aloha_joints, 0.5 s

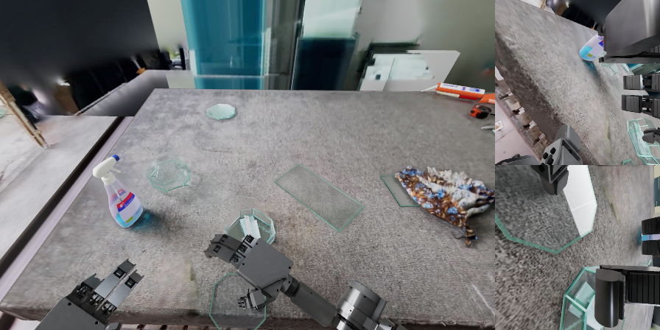R joints -104 100 -130 79 136 -33 23, 316 40 44, 9 47 -88, -87 -40 -30, 119, tips -59 -31 151, -101 -167 146, -77 -188 143, -6 -90 65. L joints -31 -99 -119 110 -138 -85 -23, 230 300 103, 45 -2 -89, 88 -15 44, 79, tips -60 69 138, -74 156 130, -53 183 130, -11 105 32. Torso joints 55. Base. Camera 58 1 696, 72 0 -69, 0 -100 -1
[-0.541, -1.736, -2.077, 1.927, -2.402, -1.492, -0.410, 0.61, -0.060, 0.069, 0.138, -0.074, 0.156, 0.130, -0.053, 0.183, 0.130, -0.011, 0.105, 0.032, -1.818, 1.748, -2.267, 1.372, 2.380, -0.574, 0.405, 0.96, -0.059, -0.031, 0.151, -0.101, -0.167, 0.146, -0.077, -0.188, 0.143, -0.006, -0.090, 0.065, 0.055, 0.000, 0.000, 0.000]

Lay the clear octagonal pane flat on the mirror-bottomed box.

[-0.541, -1.736, -2.077, 1.927, -2.402, -1.492, -0.410, 0.63, -0.060, 0.069, 0.138, -0.074, 0.155, 0.130, -0.052, 0.182, 0.130, -0.011, 0.105, 0.032, -1.826, 1.742, -2.278, 1.388, 2.378, -0.558, 0.405, 1.00, -0.059, -0.031, 0.151, -0.100, -0.166, 0.147, -0.077, -0.187, 0.143, -0.006, -0.090, 0.065, 0.055, 0.000, 0.000, 0.000]
